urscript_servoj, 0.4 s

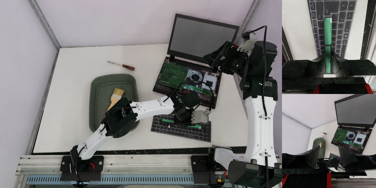R joints -10 63 77 -36 -30 25, 322 -263 373, 88 35 -32, 13 -82 -56, 71. L joints -66 139 115 -46 13 32, 196 -181 21, -6 -41 -91, -98 18 -1, 23. Camera -181 -3 958, 51 3 -86, 0 -100 -3
servoj([-0.1829, 1.1068, 1.3522, -0.6256, -0.5293, 0.4317]) # right
rq_move(44) # right
servoj([-1.1503, 2.4269, 2.0049, -0.7944, 0.2348, 0.5589]) # left
rq_move(188) # left

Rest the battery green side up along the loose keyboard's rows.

rq_move(40) # right
servoj([-1.1514, 2.4318, 2.0055, -0.7745, 0.2399, 0.5507]) # left
rq_move(255) # left
